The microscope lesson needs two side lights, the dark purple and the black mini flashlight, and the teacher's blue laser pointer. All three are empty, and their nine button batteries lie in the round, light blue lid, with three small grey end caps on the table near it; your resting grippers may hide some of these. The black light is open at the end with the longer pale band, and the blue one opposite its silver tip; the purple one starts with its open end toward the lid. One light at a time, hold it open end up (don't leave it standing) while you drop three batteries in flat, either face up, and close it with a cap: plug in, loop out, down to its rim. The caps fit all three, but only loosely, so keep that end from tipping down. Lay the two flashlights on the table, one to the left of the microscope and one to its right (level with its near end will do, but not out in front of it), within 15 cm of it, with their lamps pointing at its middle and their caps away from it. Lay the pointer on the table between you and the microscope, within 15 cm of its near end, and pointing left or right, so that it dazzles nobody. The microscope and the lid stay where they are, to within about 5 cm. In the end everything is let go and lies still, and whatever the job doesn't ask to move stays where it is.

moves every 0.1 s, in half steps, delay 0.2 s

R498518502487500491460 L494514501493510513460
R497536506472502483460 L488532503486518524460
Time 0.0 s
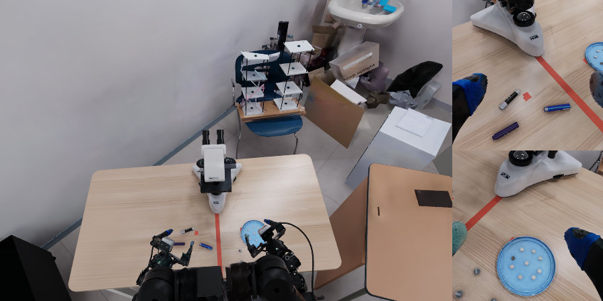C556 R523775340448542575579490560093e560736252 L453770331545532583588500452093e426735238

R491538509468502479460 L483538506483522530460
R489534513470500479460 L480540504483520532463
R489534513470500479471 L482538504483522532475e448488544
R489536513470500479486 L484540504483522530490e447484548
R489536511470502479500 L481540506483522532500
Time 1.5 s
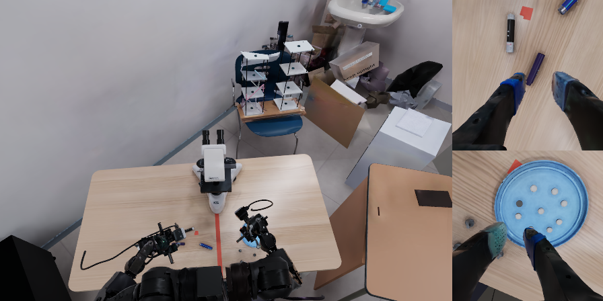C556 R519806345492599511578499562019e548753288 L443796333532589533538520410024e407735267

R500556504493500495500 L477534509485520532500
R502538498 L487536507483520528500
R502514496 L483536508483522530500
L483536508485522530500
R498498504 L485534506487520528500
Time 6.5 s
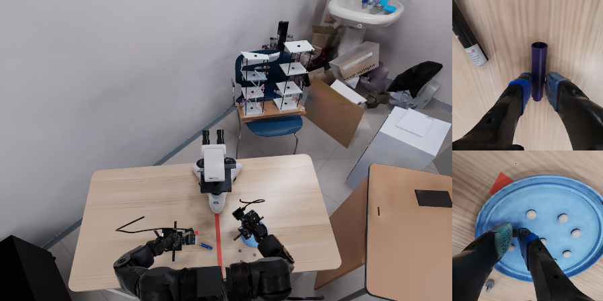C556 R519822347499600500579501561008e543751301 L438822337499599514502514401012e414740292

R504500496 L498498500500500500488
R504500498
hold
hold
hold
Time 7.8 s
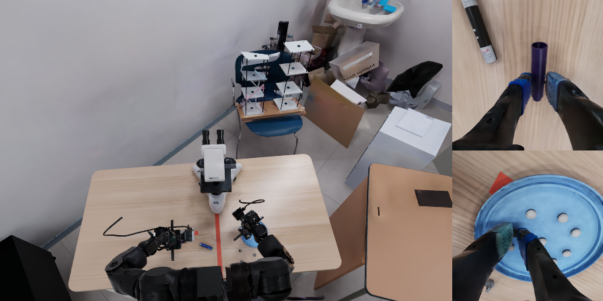C556 R519822347500600500579500561008e543752301 L442815337520597515512512401013e409736290

L539488508500488464490
L540488512500488464490e501500506
L543490509500488464490e503502508
L541490512500488466490
L546488513500488466490
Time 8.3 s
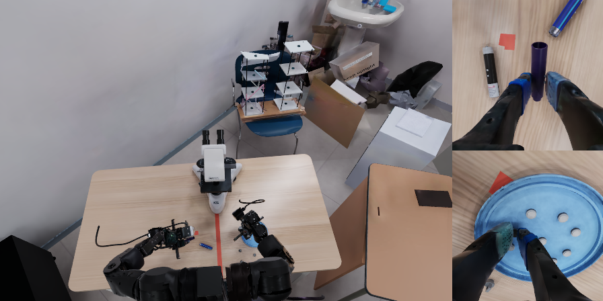C556 R519822347500600500579500561008e543752301 L453811338550585518525506403013e409736288

L546490513506488465490
L543492509510486465490
L537494508513486468490
L537496508515486470490
L537496508517486470490
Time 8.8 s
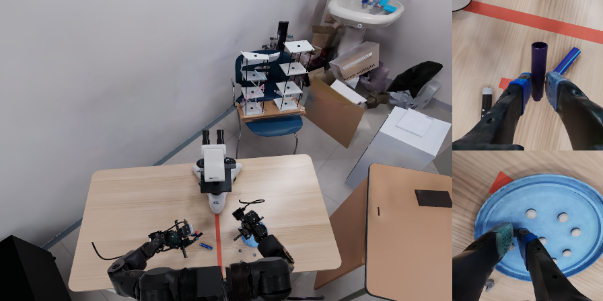C556 R519822347500600500579500561008e543752301 L463808341571565528536501407013e411739288

L537496508517486468490
L535496506517486468490
L535496508517484470490
R490472499 L531498507513488474490
R482444500 L527498505512490479490
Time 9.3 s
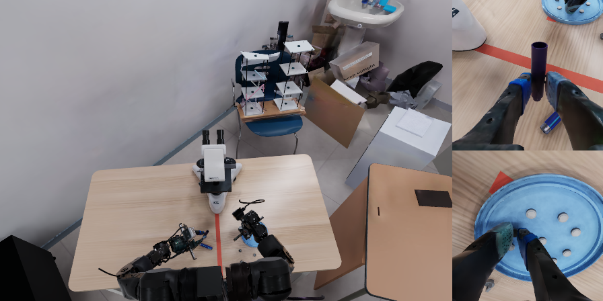C556 R519822347500600500579500561008e544751301 L473805343581538545547503412013e417745286

R469424511e519490508 L521498508512490481490
R482448516506500503500e518488514 L514502502507494487490
R472454517 L514502502507494487490
R455450511 L517498506508492485490
R441438516 L527498505510490481490
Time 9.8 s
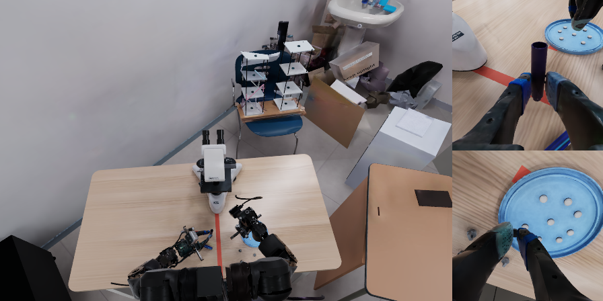C556 R516812345501600498579501561008e546750301 L478804344582519553554502416013e424751286

R452454517505498506500 L519498504507494487490
R455456515e507474546 L512502501505496491490
R451448511e519452568 L508498503505496491490
R450438520508496497500 L513500505505494491490
R468456520508496499500 L512498503505496493490
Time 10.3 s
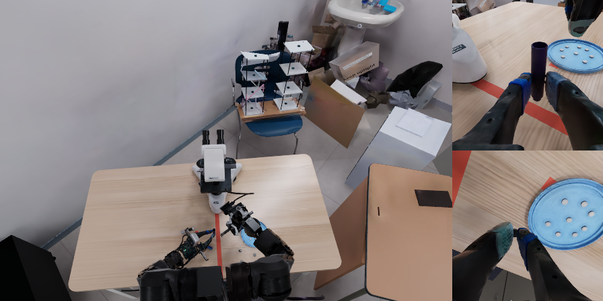C556 R505802345499600496580503560008e544748307 L482804344581505559559500419013e431754288

R459466512506498499500 L506500503
R446466506e477464547
R439462509 L502498504
R455470513506498501500 L502498504
R463488508 L502498504
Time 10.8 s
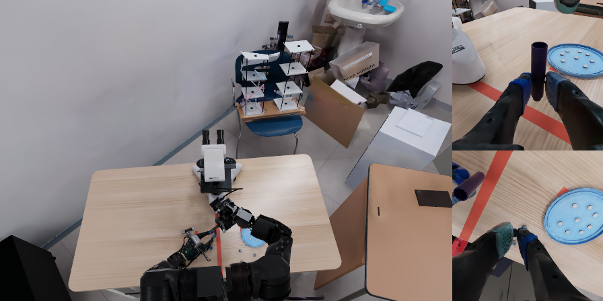C556 R494792346500600497580501561008e542739319 L483804344580502560560499420013e435755288

R466500504 L502498504
R468504503e475488515
R475504507e481486514
R481500510
R483498506
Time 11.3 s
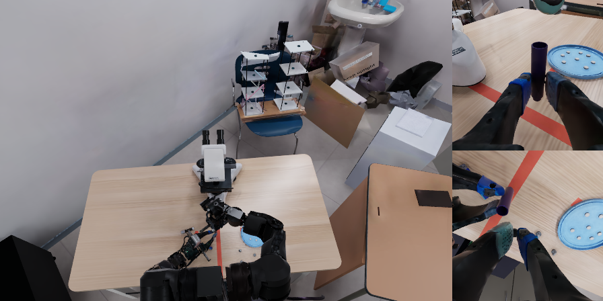C556 R486791345500600497579502561008e536737323 L483804345580501560560500420013e435755289

R483502506
R485506508
R485508508
R489504507
R492500505
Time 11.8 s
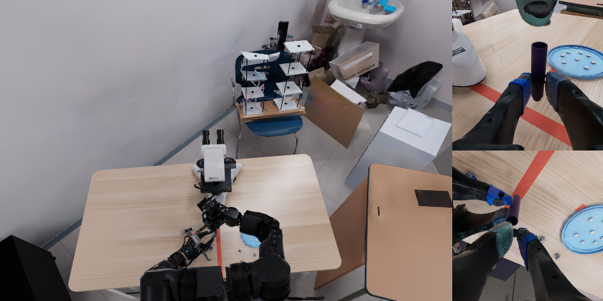C556 R482792346500600498579501561008e533737324 L483804345580501560560500420013e435755289

R496498504
R497498506
R497498506
R497498506
R496498504
R498498504
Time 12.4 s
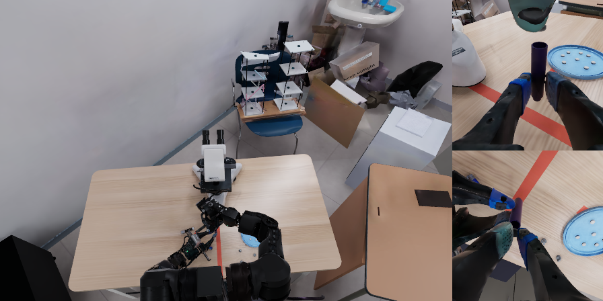C556 R482793346500600498579501561008e532737324 L483804345580501560560500420013e435755289

hold
hold
R500506498
R500512498
R502510498
R502506496
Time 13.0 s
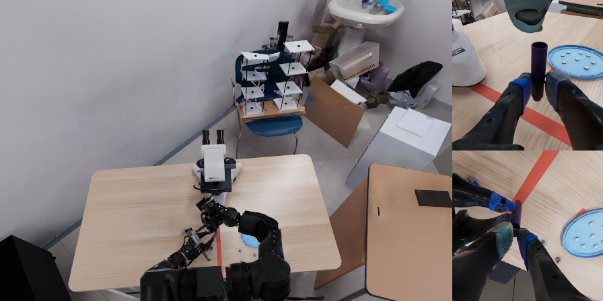C556 R481793346499600500579501561008e532737324 L483804345580501560560500420013e435755289

hold
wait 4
R502504496
R503506494
R504504496
hold
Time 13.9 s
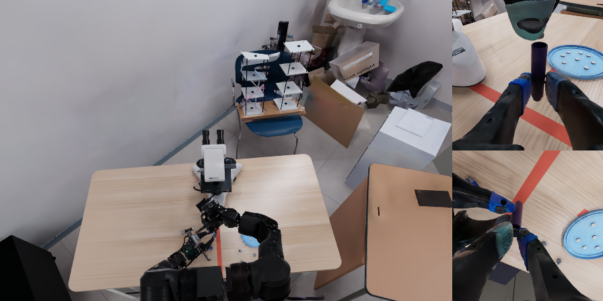C556 R481794346500600499579501561008e532737324 L483804345580501560560500420013e435755289

hold
hold
hold
hold
hold
hold
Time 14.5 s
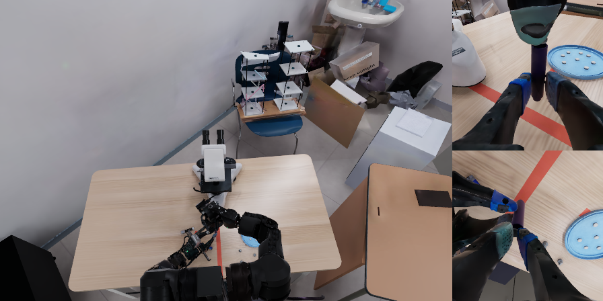C556 R481795345499600499579501561008e532738323 L483804345580501560560500420013e435755289

R502500504
R503498506
R502500504
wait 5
R502500502500500498507
R502500500500500498507
R500498500500500500505
hold
hold
hold
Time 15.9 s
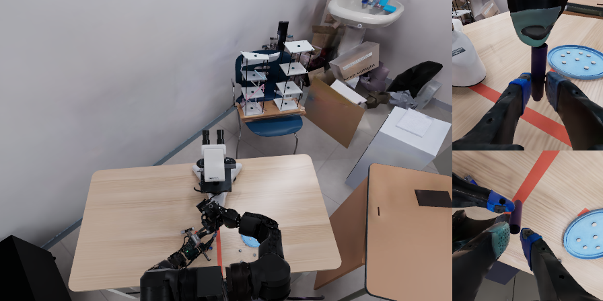C556 R482795345500600499579501561013e533738323 L483804345580501560560500420013e435755289

R529502505500500500505
R559504510500500500505
R572506510
R561520507
R557532506
R559540506
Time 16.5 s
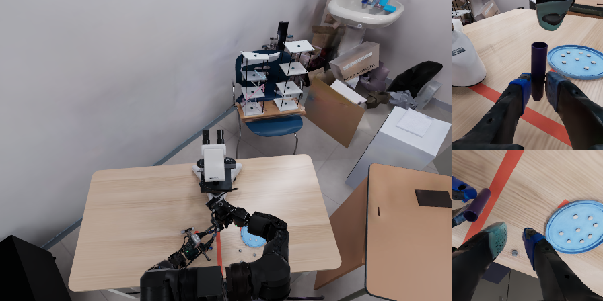C556 R493796348501600500579499561018e541737322 L483804345580501560560500420013e435755289

R563542507
R563542509
R563542509
R559542508
R551540505
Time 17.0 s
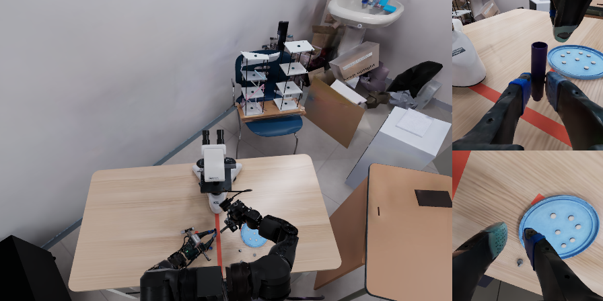C556 R507805351500600500578500562018e549738318 L483804345580501560560500420013e435755289

R543534503
R532528503e500514484
R526522501e498514486
R514524498
R504522498
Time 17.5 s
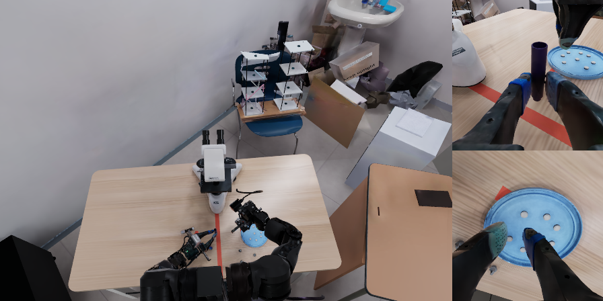C556 R518812353500600500579500561018e552739315 L483804345580501560560500420013e435755289

R500520498
R498518496
R500518496
R502520496
R500518496
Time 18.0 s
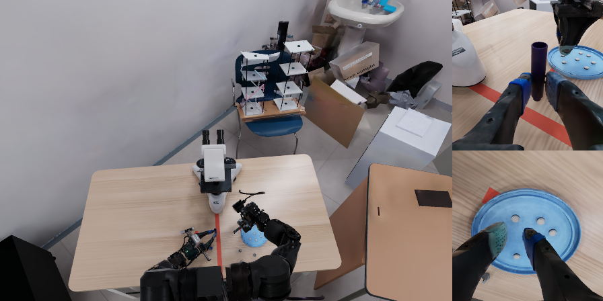C556 R519816353500600500580500560018e551740314 L483804345580501560560500420013e435755289

R499512494
R497506494
R498504496
R498504496
R498504496
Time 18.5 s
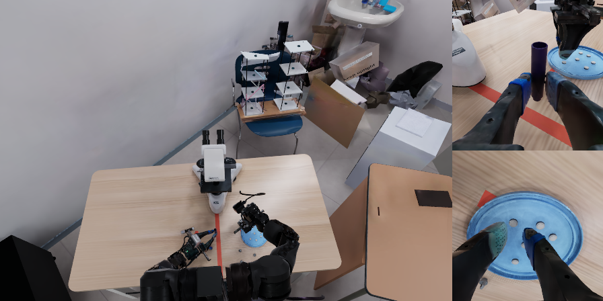C556 R520819354500600500580500560018e549741314 L483804345580501560560500420013e435755289

R498502496
hold
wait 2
R500506500
R500512500
R500514500
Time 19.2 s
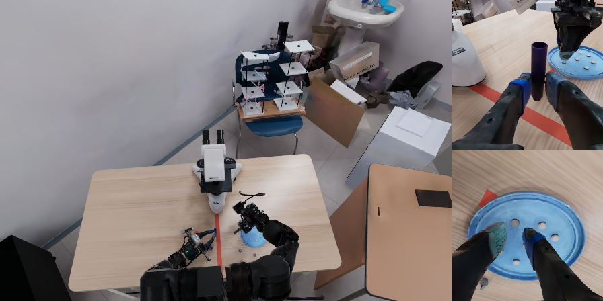C556 R519819353500600500580500561018e549741314 L483804345580501560560500420013e435755289

R502512500
R502510500
R502508500500500500493
R500506500500500500493
R500502500500500500490
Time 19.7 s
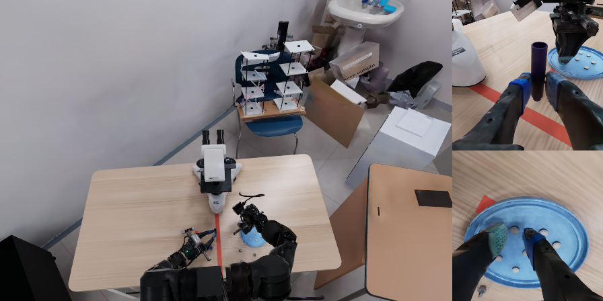C556 R519822353500600500579500561017e547742314 L483804345580501560560500420013e435755289

R500502500500500500494
hold
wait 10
R490458497
R475414495
R443400490
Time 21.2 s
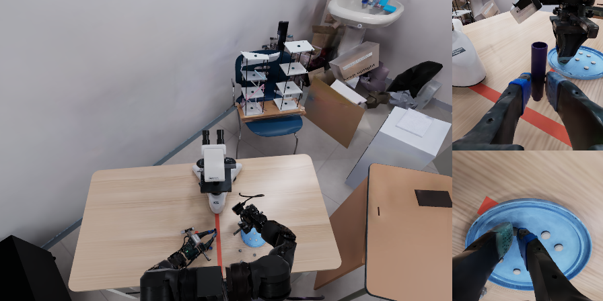C556 R519821353500600499579501561007e547742315 L483804345580501560560500420013e435755289

R419404495
R408410488
R406410486
R414430487
R427452492
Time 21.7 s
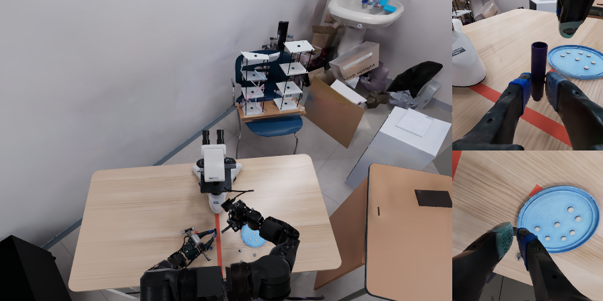C556 R505801349501600498580500560007e549739317 L483804345580501560560500420013e435755289

R441468490
R457476493e473482525
R465490496e474484521
R472500499
R472504499
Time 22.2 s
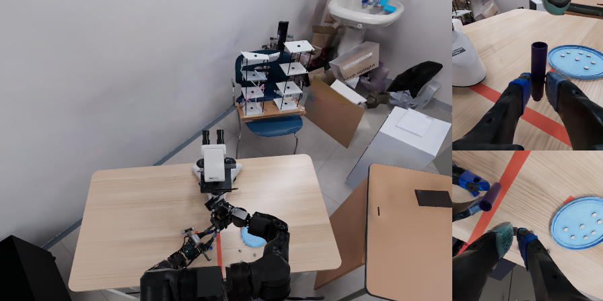C556 R490792346500600499579501561007e540737322 L483804345580501560560500420013e435755289

R478504500
R482502502
R486502502
R488504501
R490506501
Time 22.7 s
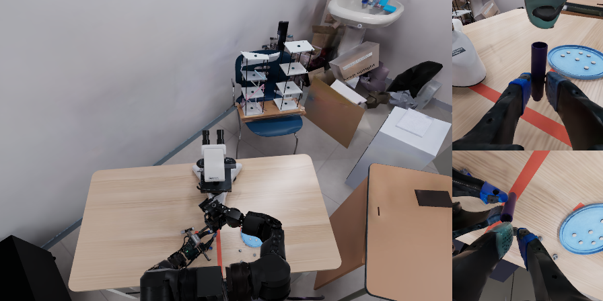C556 R484793345500600499579501561007e535737324 L483804345580501560560500420013e435755289

R490508499
R492506501
R496504498
hold
hold
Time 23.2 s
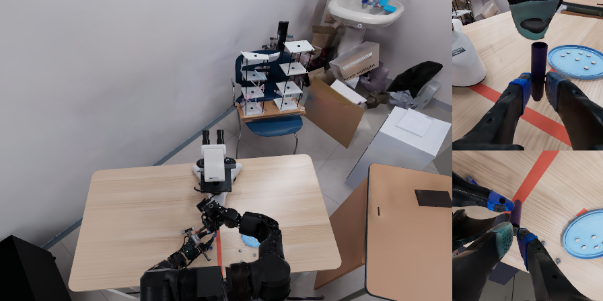C556 R482794346500600500579500561007e533737324 L483804345580501560560500420013e435755289

hold
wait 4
R500500500500500500507
R500498500500500500507
R500498500500500500505
hold
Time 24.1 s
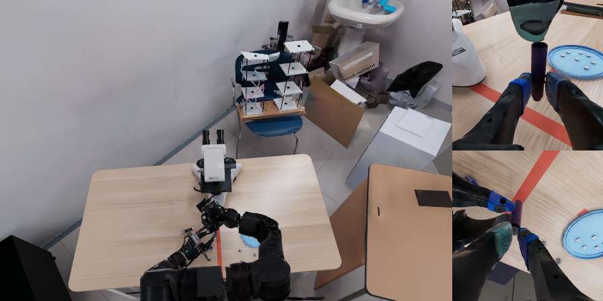C556 R482794346500600500579501561011e533737324 L483804345580501560560500420013e435755289

hold
hold
R530502503500500500505
R561504503500500500505
R579508502
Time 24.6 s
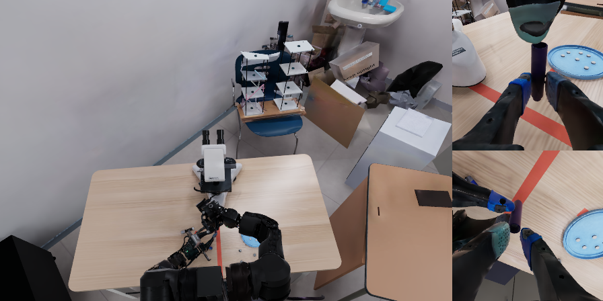C556 R482794345499600500579501561014e534737323 L483804345580501560560500420013e435755289

R570520496
R559530492
R563538489
R542522493
R542522493
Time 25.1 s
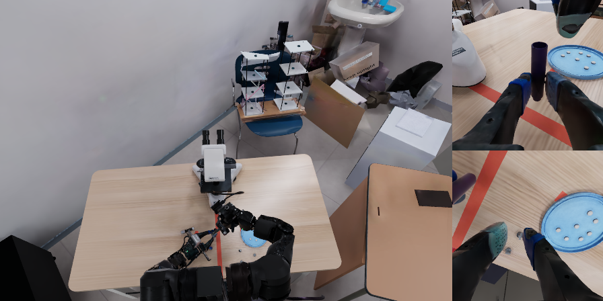C556 R498799345500600500579500561018e546738319 L483804345580501560560500420013e435755289

R548530493
R565540487
R545526491
R538524496
R540528498e515510474
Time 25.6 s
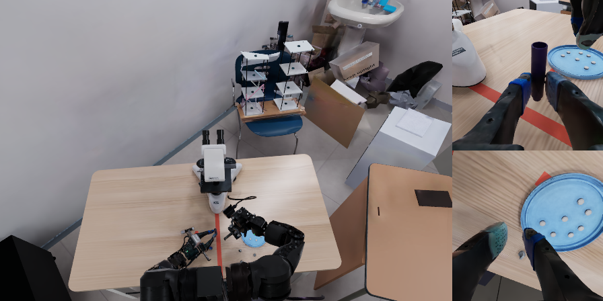C556 R510806343500600500579500562018e554738314 L483804345580501560560500420013e435755289

R548532493e515512472
R542528493
R530520497
R520518500
R512520501
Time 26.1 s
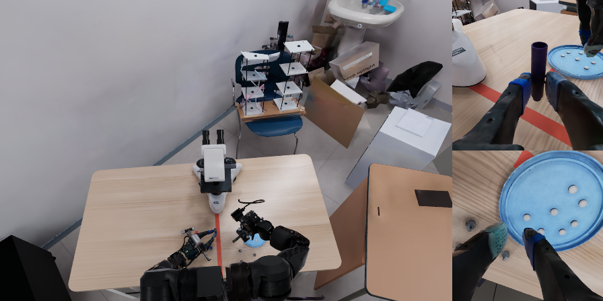C556 R518813342499600499579501562018e558740309 L483804345580501560560500420013e435755289

R506518501
R504516500
R500516498
R502518498
R504516498
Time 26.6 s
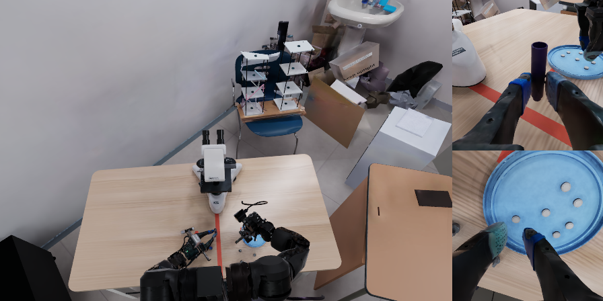C556 R521817343500600500579500561018e558740308 L483804345580501560560500420013e435755289

R502510498
R502504498
hold
hold
R500508498
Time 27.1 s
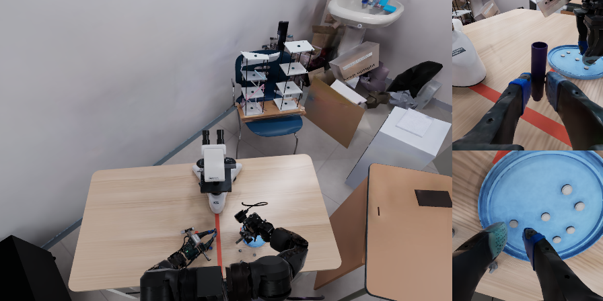C556 R521819343500600500580500560018e557741308 L483804345580501560560500420013e435755289

R500514498
R502514496
R502512496
R502512498
R500510498498498498493
R500506498498498498493
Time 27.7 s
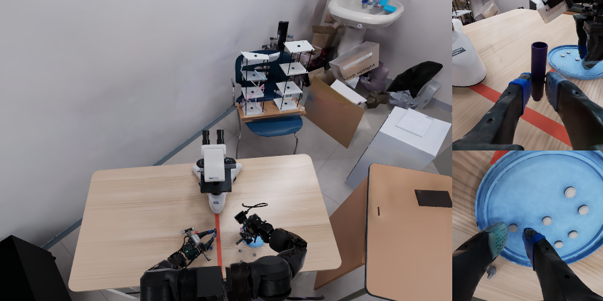C556 R522821342500600500580500561018e556742308 L483804345580501560560500420013e435755289

R500502500500500500490
R502502500500500500494e497506492
R502502502e497506492
hold
hold
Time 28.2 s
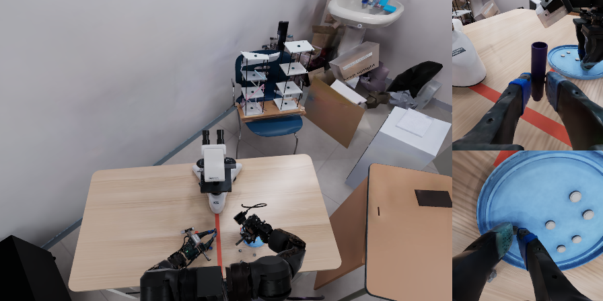C556 R521822342500600499578501562007e555742308 L483804345580501560560500420013e435755289

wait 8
R488458499
R474416503
R437400515
R414404527506498503500
R402410523
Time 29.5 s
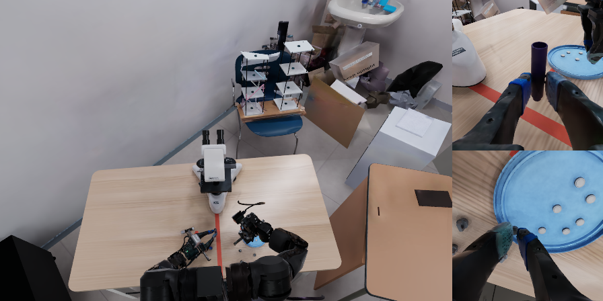C556 R519814341502600497579500561008e555741309 L483804345580501560560500420013e435755289

R400410521505496506500
R413432517
R425452512e452480543
R438468505e458478539
R459474509
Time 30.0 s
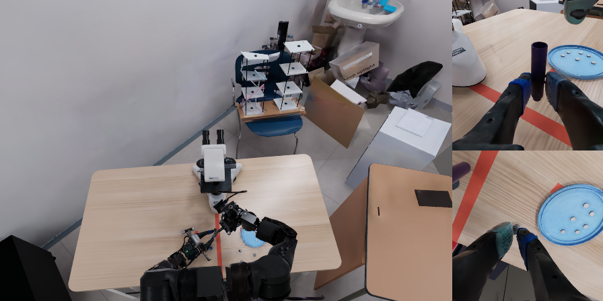C556 R498795345500600499579501561008e546739318 L483804345580501560560500420013e435755289

R464490504
R468502499
R472504497
R478504500
R480502500
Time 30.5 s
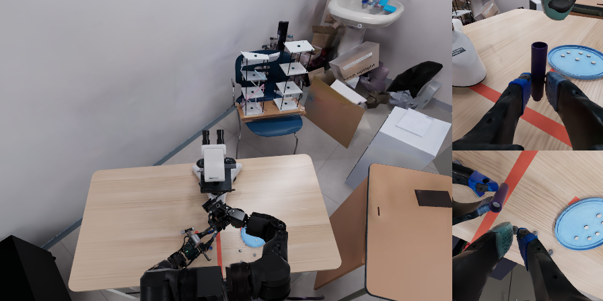C556 R487792344500600498579501562008e539737323 L483804345580501560560500420013e435755289

R484502502
R486504502
R486506503
R486508502
R490506501
